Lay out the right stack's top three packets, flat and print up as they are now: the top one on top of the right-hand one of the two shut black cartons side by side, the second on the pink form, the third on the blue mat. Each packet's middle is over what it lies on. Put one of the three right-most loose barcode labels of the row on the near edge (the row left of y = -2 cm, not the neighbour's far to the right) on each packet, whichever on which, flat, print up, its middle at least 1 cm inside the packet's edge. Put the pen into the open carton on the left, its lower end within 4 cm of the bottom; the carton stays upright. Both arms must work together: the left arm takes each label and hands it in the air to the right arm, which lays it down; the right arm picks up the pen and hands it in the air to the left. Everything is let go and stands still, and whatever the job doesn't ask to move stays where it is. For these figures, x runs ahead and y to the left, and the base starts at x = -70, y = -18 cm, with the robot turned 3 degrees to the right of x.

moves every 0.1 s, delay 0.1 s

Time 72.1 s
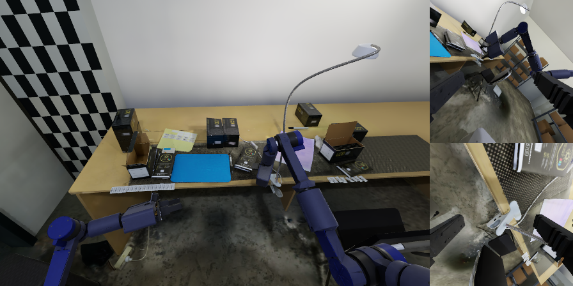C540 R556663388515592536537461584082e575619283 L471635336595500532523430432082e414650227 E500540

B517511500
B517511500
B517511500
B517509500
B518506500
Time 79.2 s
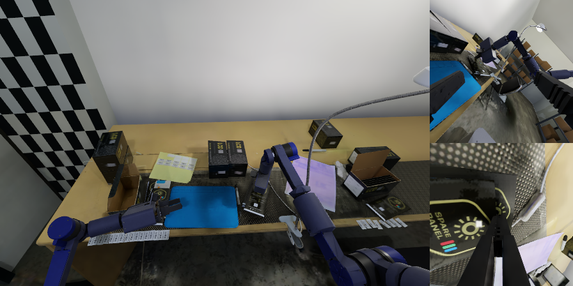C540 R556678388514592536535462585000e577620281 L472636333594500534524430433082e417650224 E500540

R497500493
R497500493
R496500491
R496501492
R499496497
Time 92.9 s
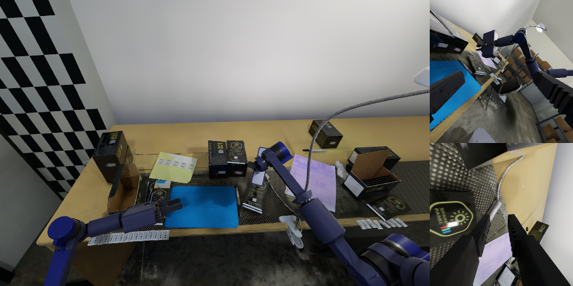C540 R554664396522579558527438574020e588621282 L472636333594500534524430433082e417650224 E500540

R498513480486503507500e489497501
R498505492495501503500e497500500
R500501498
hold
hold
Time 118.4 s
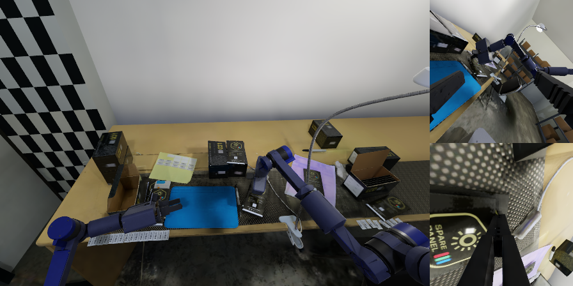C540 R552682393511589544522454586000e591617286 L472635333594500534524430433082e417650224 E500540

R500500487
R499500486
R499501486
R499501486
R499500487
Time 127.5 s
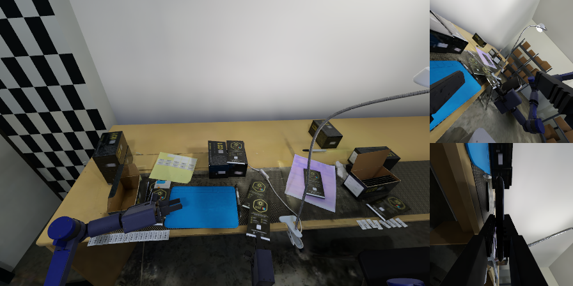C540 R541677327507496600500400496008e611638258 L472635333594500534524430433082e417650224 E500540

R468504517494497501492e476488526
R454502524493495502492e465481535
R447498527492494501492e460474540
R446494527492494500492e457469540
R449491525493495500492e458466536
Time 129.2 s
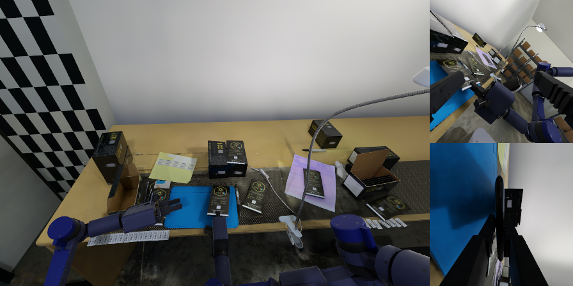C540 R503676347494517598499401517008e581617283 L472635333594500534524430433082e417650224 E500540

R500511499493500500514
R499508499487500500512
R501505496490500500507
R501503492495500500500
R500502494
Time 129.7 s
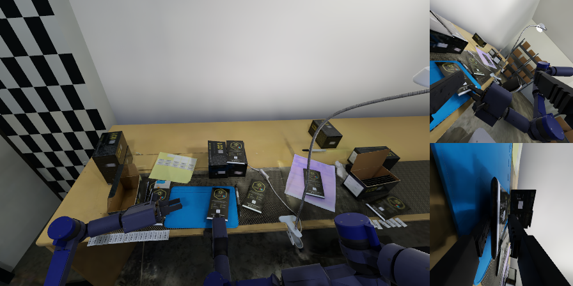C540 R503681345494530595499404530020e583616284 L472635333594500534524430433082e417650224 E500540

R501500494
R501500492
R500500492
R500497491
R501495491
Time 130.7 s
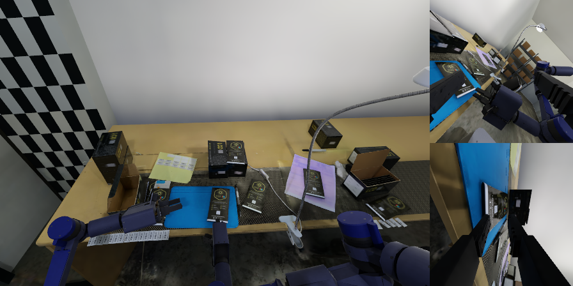C540 R503676338494531595499405531020e585616285 L472635333594500534524430433082e417650224 E500540

hold
hold
hold
R501500503499501500500e500500500
R504499509498505502500e499499500
R509498517496510504500e498499500
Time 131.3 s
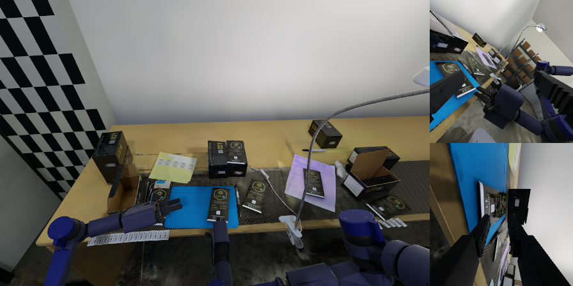C540 R504675339495532595500405532020e585615286 L472635333594500534524430433082e417650224 E500540

R514497525494513506500e498498501
R518498530492517509500e498497501
R522499533490521511500e496497501
R524499533489523513500e495497501
R526501531488525515500e495496502
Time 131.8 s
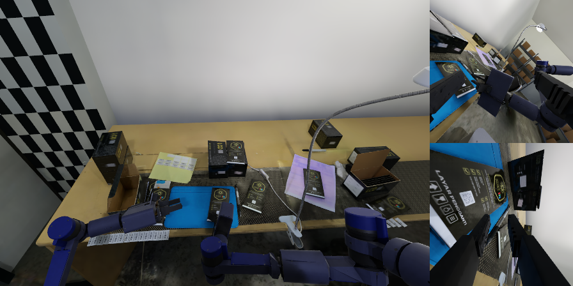C540 R513674353517546587525413542020e583614286 L472635333594500534524430433082e417650224 E500540

R527503528486526517500e495495503
R526504524485526518500e495494504
R524505520484527519500e495493504
R519505515484527521500e494493505
R514504510485526522500e496493505
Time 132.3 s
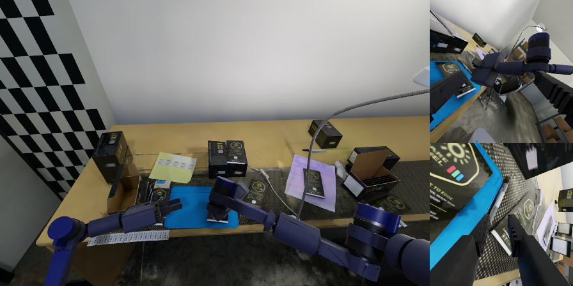C540 R527676367532578553575445536020e580611288 L472635333594500534524430433082e417650224 E500540

R509504507485524521500e496492505
R504502505485522521500e496492506
R500499504487520520500e497492506
R498497503488518518500e498493505
R495496502490515517500e498494505
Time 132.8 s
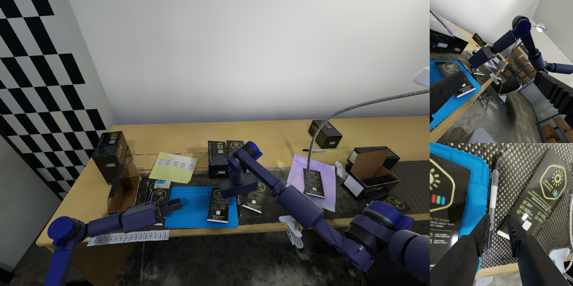C540 R528677369513597520598484510020e578607291 L472635333594500534524430433082e417650224 E500540

R494496502492512514500e499495504
R496497501494509510500e499496503
R497497501496505506500e499497502
R499499500499502502500e499499501
hold
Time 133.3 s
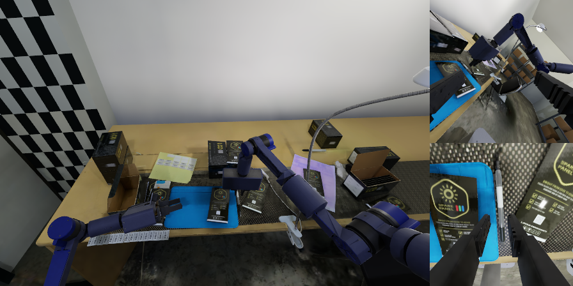C540 R527675370500599510600500497020e578605292 L472635333594500534524430433082e417650224 E500540

hold
hold
hold
R500505500500499500500
R501511501500497500500
R501513500500496500500
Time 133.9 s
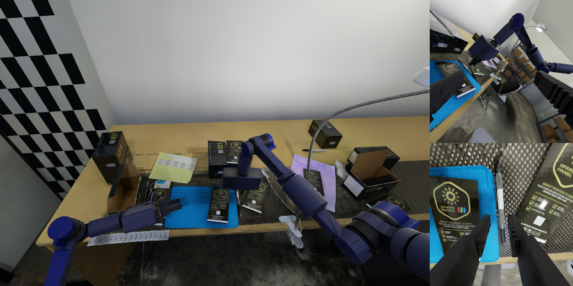C540 R527676371499599511600501499020e578605292 L472635333594500534524430433082e417650224 E500540

R500512500500497500500
R500512500
R501513500
R500513500
R500512499
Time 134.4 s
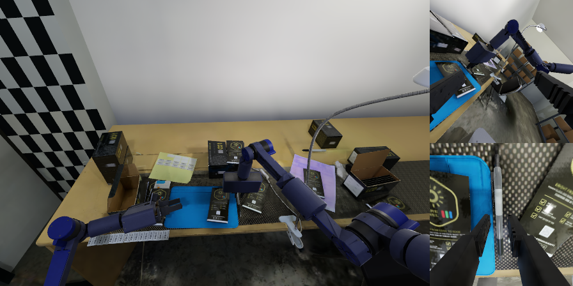C540 R527682371499599511600501501020e578606292 L472635333594500534524430433082e417650224 E500540

R500507499
R500502500500499500480
R499500500500499500480
R499500500500500500492
R500500500500500500492
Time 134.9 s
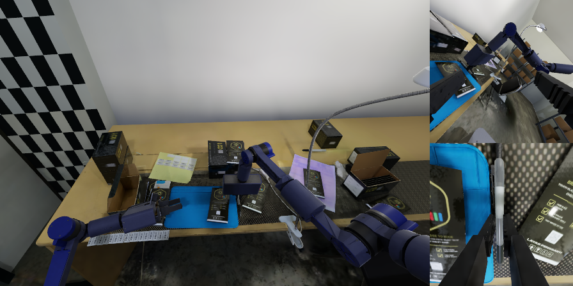C540 R527685371499599511600500503009e577606291 L472635333594500534524430433082e417650224 E500540

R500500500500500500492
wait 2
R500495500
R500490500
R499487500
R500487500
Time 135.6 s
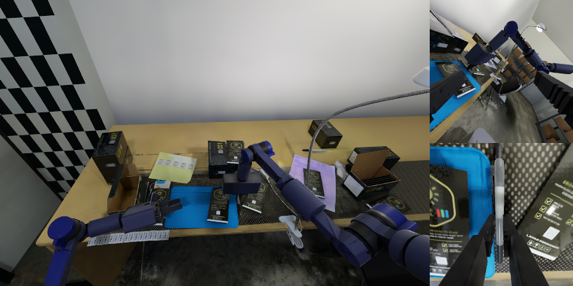C540 R527682370499599510600501503007e578606292 L472635333594500534524430433082e417650224 E500540

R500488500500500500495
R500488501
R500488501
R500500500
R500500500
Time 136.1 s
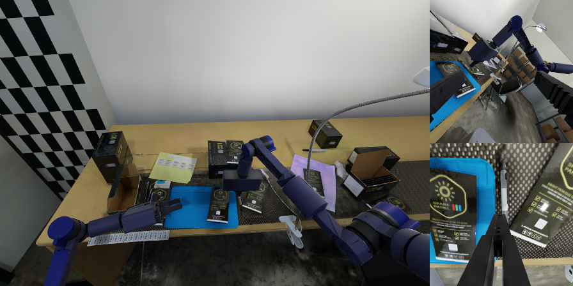C540 R527677370499599510600501503000e579605292 L472635333594500534524430433082e417650224 E500540

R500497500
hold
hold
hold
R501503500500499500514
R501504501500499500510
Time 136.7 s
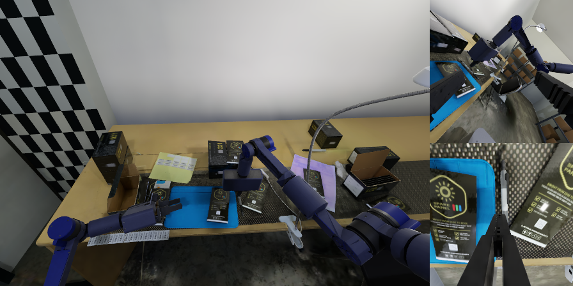C540 R527677370499599510600501503003e579605292 L472635333594500534524430433082e417650224 E500540

R501504501
R501504501500499500500
R501503501
R501503501500499500500
R501502501
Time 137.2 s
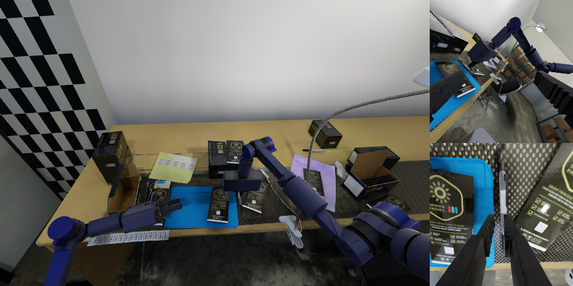C540 R527679371499599510600501504010e579605292 L472635333594500534524430433082e417650224 E500540

R501502500500499500510
R500502500500498500510
R501503501
R501503501
R501502501
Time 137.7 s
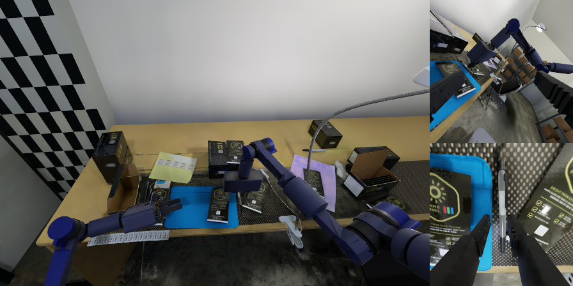C540 R528680371499599510600501506020e579605292 L472635333594500534524430433082e417650224 E500540

R501502501
R501503501500499500500
R501503500
R501502500500499500500
hold
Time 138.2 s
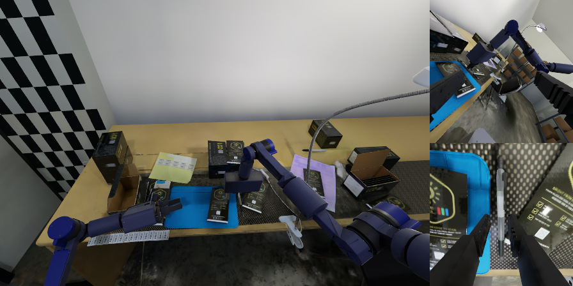C540 R528681371499599510600500507020e579605292 L472635333594500534524430433082e417650224 E500540

hold
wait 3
R501506501
R501511500
R501510500500500500494
R501508500500500500494
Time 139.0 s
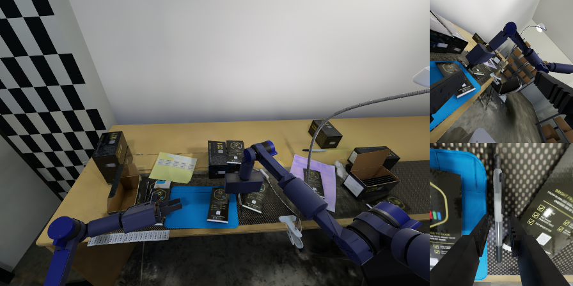C540 R529684372499599511600500507019e579605292 L472635333594500534524430433082e417650224 E500540

R500506500
R500503500
R500502500500500500485
R500501500500500500485
R500500500500500500492
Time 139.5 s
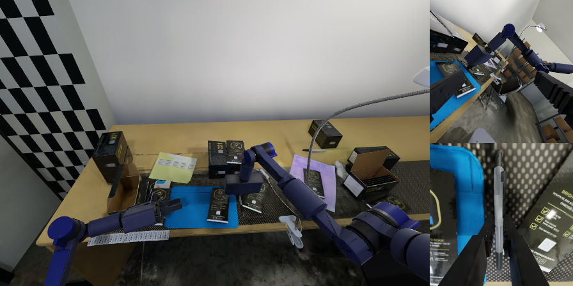C540 R529686372499599511600501507009e578605292 L472635333594500534524430433082e417650224 E500540

R500500500500500500492
R500500500500500500492
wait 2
R499495500
R499490500
R499487500
R500487500
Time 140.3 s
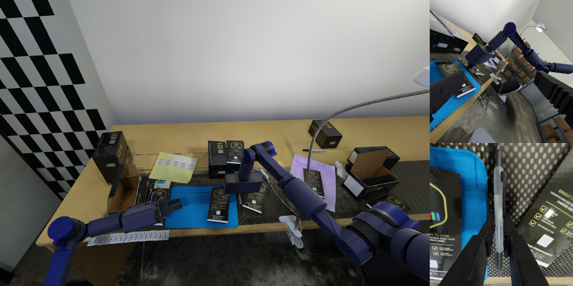C540 R529683372499599510600501508009e579605292 L472635333594500534524430433082e417650224 E500540

R500488500
R499488500
R499487500
R500487500
R500493500
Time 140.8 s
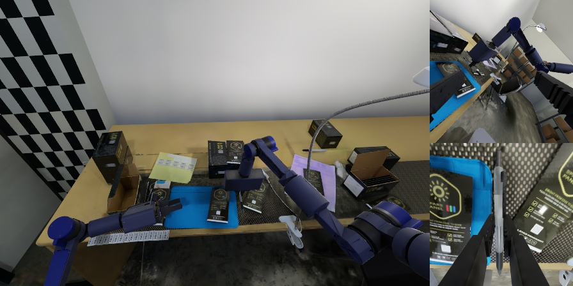C540 R528678371499599510600501508009e580605293 L472635333594500534524430433082e417650224 E500540

R500498501
hold
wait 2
R501498502502498499492e500500500
R502493510506493496492e503501500
R503485518513486492492e507503499
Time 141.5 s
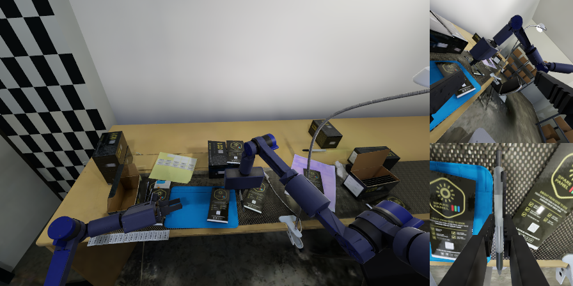C540 R529676372500599512599499510009e581605293 L472635333594500534524430433082e417650224 E500540

R502477523519479489492e513507498
R497471523522473486492e517509497
R488465517524469483492e519509497
R478461507526465482492e522510496
R468460493526462480492e525511495
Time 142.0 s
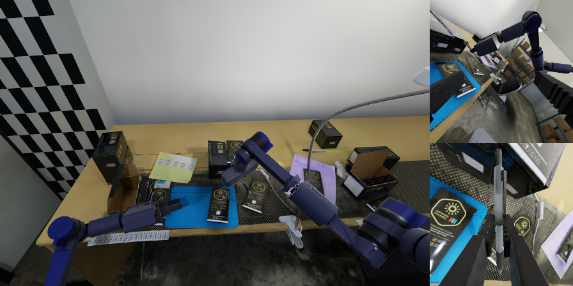C540 R525659383507585552580464548009e588608292 L472635333594500534524430433082e417650224 E500540

R460463477526461479492e525510495
R454466461525461481492e526508495
R454472447522462482492e525507494
R457478439520465484492e523506495
R464483436517470487492e520505495
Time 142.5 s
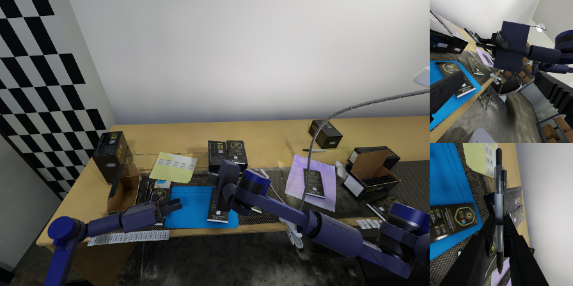C540 R500640362478551583511417554009e601613289 L472635333594500534524430433082e417650224 E500540

R473488440514475490492e516504496
R481492452510482493492e512503497
R490496472506490496492e507501498
R496498490502496499492e503500499
hold
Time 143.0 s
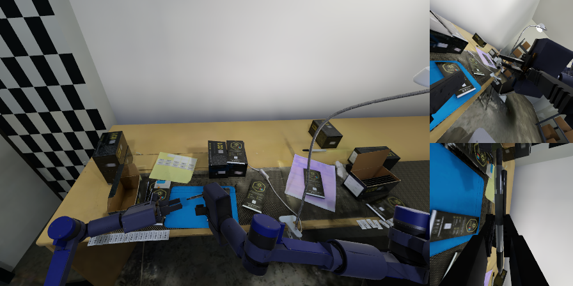C540 R492636342460541582487409540009e607614287 L472635333594500534524430433082e417650224 E500540

hold
hold
hold
L503501503500500500463
L506501507500500500463
L509501507500500500460
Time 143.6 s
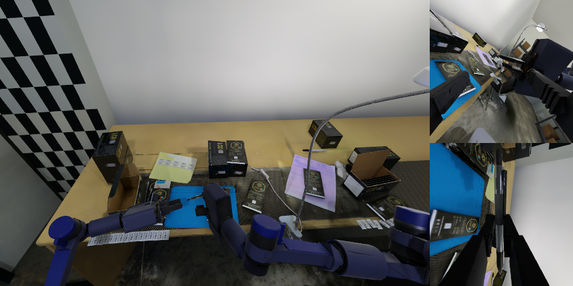C540 R492636342460541582487409540009e607614287 L473636334594500533524430433061e417650224 E500540

L510500506500500500477
L510500505500500500489
L510499504
L510500504
L511500504
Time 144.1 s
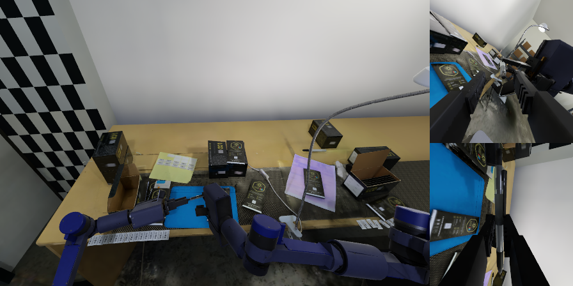C540 R492636342460542582487409540009e607614287 L477636337594500534524430433032e419649227 E500540

L511499504
L510499504
L506500502500500500469
L502500500500500500469
L500500500500500500482
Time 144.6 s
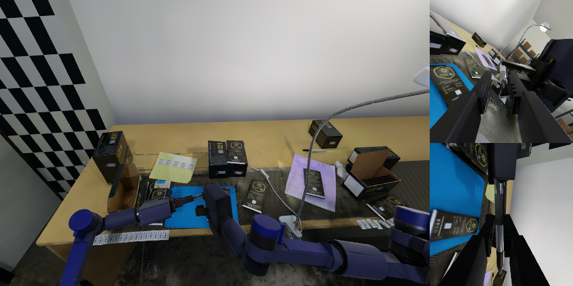C540 R492636342460542582487409540009e607614287 L482636338594500533524430433014e421649228 E500540

L500500500500500500491
L500500500500500500491
L500500500500500500491
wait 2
R500500500500500500516
R500500500500500500516
R500500500500500500509
hold
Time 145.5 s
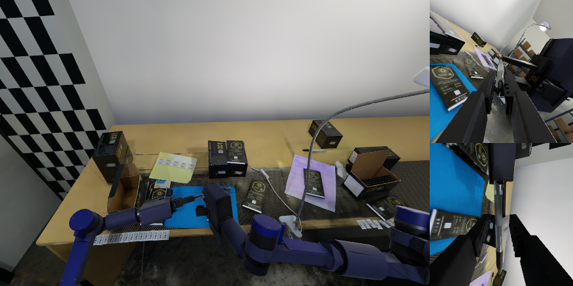C540 R492636342460542582487409540024e608614287 L482636338594500533524430433010e421649228 E500540

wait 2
R503498495
R505495491
R503497493
R503497494
R504496492
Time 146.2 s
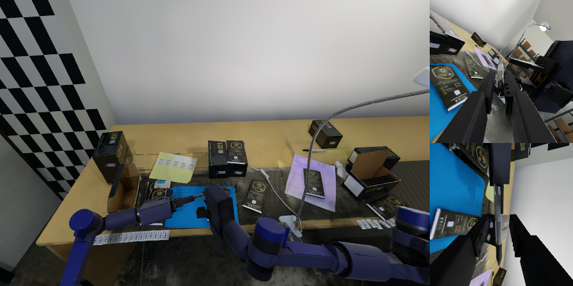C540 R493634339460541582487409540024e608614287 L482636338594500533524430433010e421649228 E500540

R504496493
R503497494
R503496494
R503496495
R503497496
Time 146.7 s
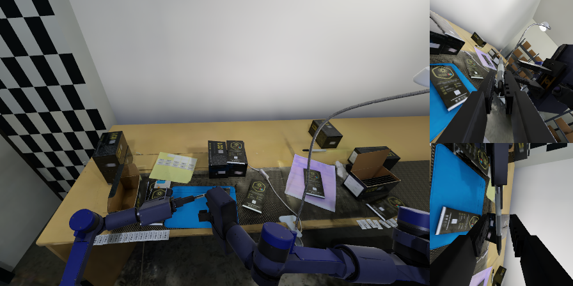C540 R494632335460541582487409540024e609614287 L482636338594500533524430433010e421649228 E500540

R502492497 L500495501
R501488497 L500489501
R500486498 L500487500
R500486499 L500487500
R500491500 L500493500
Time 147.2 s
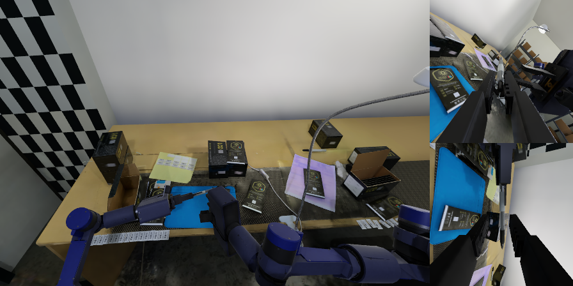C540 R496628333460542581487410540024e609613288 L482631339594500534524430433010e421648229 E500540

R500497500 L501498500
hold
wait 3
L501498498503502503491e497500503
L502494494510507512491e486500516
L502493489518513524491e472498532
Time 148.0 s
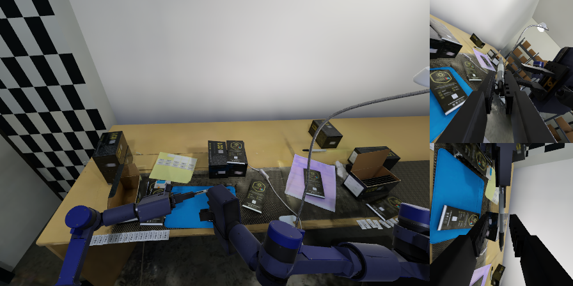C540 R495627333460542581487409540024e609613288 L483630338595503531525433430010e419648232 E500540

L495497487525518536491e459494546
L480504488529521545491e450486556
L460510494530521551491e444478560
L438512503529518555491e441469559
L420507510526514557491e441462555
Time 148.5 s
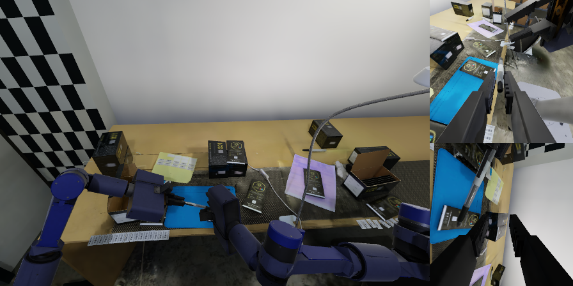C540 R495627333460542581487409540024e609613288 L472632332576563514521497402010e397641256 E500540

L408498515523509555491e445457547
L407487516519505549491e450457537
L416480513514502541491e459461528
L435479509510500531491e470469519
L461485505506499518491e482481510
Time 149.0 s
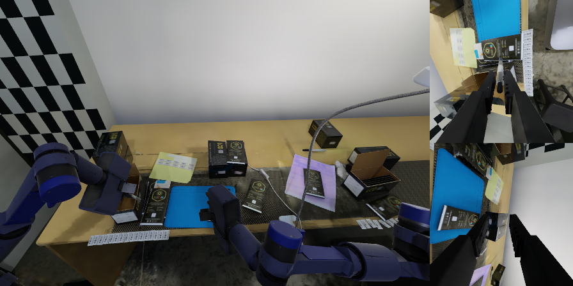C540 R495627333460542581487409540024e609613288 L428629338505593537490537408010e373622276 E500540

L485493502503500506491e493493503
L497498500
hold
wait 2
L499506500500499500491
L498511500
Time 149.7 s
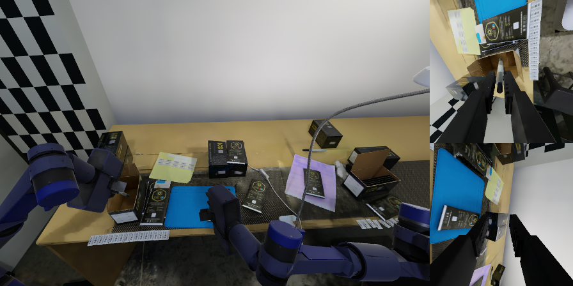C540 R495627333460542581487409540024e609613288 L421626339495591541486540409010e368618278 E500540

L497513499499498500491
L497513499e489499495
L497513500e487497495
L496513502
L498513503
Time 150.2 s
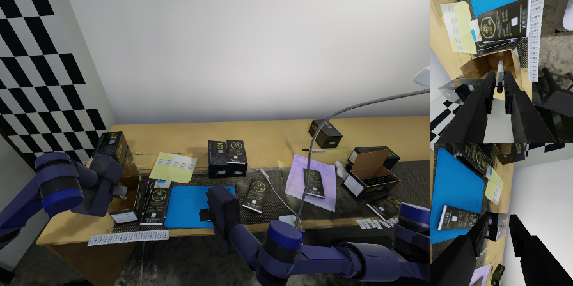C540 R495627333460542581487409540024e609613288 L420632339494591540488539409010e364619275 E500540

L498513503500499500491
L499512504
L499512505
L499512505
L498512505
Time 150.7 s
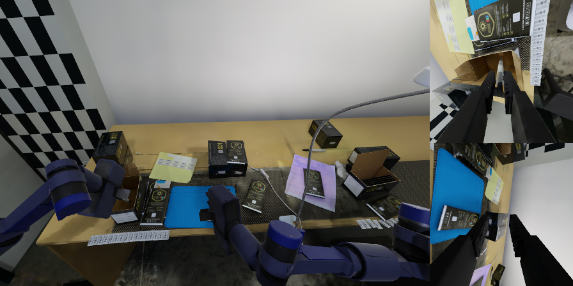C540 R495627333460542581487409540024e609613288 L419639341494591540489539409010e363620273 E500540

L499512505
L499512505
L499512504
L499512505
L499513505
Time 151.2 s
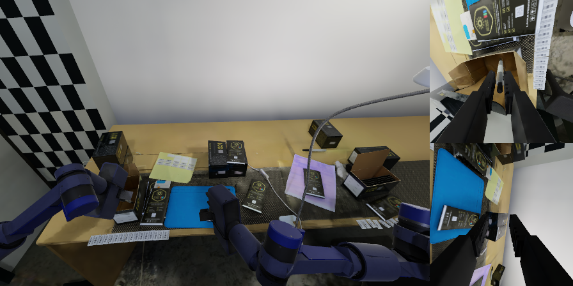C540 R495627333460542581487409540024e609613288 L419645344494591540489539409010e362622270 E500540

L499513505
L499512505
L499512505
L499507502500500500514
L499502500500500500510
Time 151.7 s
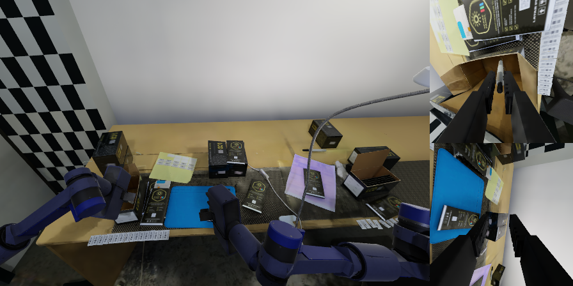C540 R495627333460542581487409540024e609613288 L418651346494591540489539409012e361623269 E500540

L500500500500500500505
hold
hold
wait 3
L500496498
L500491496
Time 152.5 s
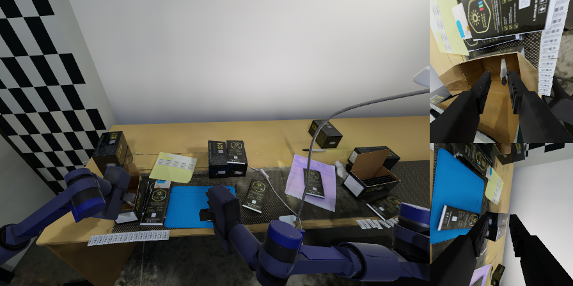C540 R495627333460542581487409540024e609613288 L418651346494591540489539409020e361623269 E500540

L501489495
L501489496
L501489496
L501489496
L501489497
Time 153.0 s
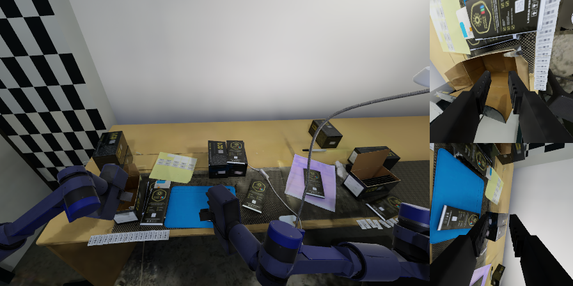C540 R495627333460542581487409540024e609613288 L418645343494591540489539409020e361622270 E500540

L501489498
L501488498
L501488498
L501488499
L500488499
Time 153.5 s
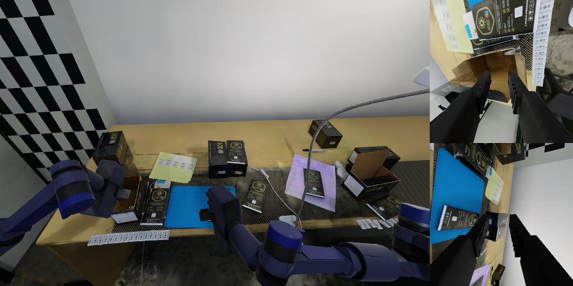C540 R495627333460542581487409540024e609613288 L418640342493591540489539409020e362620272 E500540

L500493499
hold
hold
hold
L502501500500501501500e501500501
L506504499500503503500e504499503
